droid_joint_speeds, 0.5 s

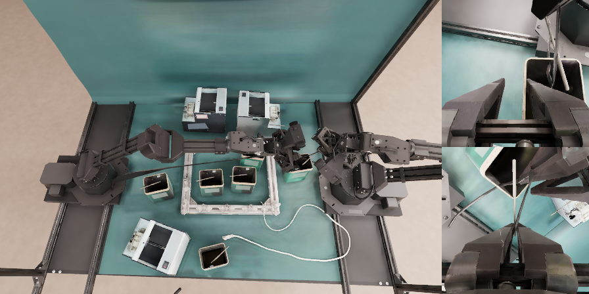R joints -8 -53 57 -18 70 -59, 86 -326 185, 34 23 -91, 51 77 38, 1. L joints 6 56 -50 13 29 -15, 103 -273 121, 19 -80 -57, -97 -22 0, 24. Camera -315 4 979, 45 1 -89, 4 -100 1

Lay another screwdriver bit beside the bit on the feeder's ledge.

[-0.66, 0.37, -0.32, 0.43, 0.07, -1.21, 1.00, -0.03, -0.29, 0.24, -0.06, 0.20, -0.07, 0.67]
